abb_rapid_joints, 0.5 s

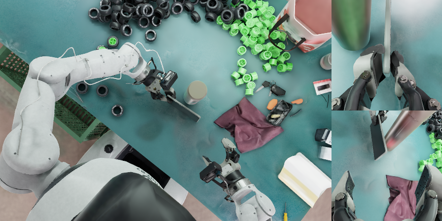R joints -100 -21 72 -120 -83 -28 -10, 301 -135 200, 32 83 -45, 89 -11 44, 99. L joints 45 -54 -13 -58 65 -52 27, 353 96 58, -3 -91 -42, -97 -7 23, 8. Camera 255 45 1212, 4 3 -100, 62 -79 0
T_ROB_R: MoveAbsJ [-100.0,-20.7,71.5,-120.1,-83.5,-28.1,-9.9], vmax, fine, tool0;
T_ROB_R: g_MoveTo 98.6;
T_ROB_L: MoveAbsJ [44.9,-53.9,-12.5,-57.8,65.3,-51.9,26.7], vmax, fine, tool0;
T_ROB_L: g_MoveTo 8.4;

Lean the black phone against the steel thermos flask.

T_ROB_R: g_MoveTo 99.0;
T_ROB_L: MoveAbsJ [44.3,-55.2,-12.2,-55.2,66.5,-52.4,28.6], vmax, fine, tool0;
T_ROB_L: g_MoveTo 0.0;
